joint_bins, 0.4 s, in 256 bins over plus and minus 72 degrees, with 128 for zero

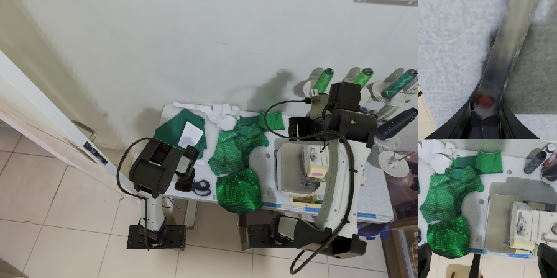R joints -14 77 99 -84 -5 -12, 273 -270 420, 47 -2 -88, 0 -100 2, 98. L joints -22 112 38 -16 0 -100, 224 128 14, -1 0 -100, 98 -20 -1, 28. Camera -81 30 1048, 46 0 -89, -1 -100 0

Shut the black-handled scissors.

128 128 128 128 128 128 255 127 129 129 128 129 127 122
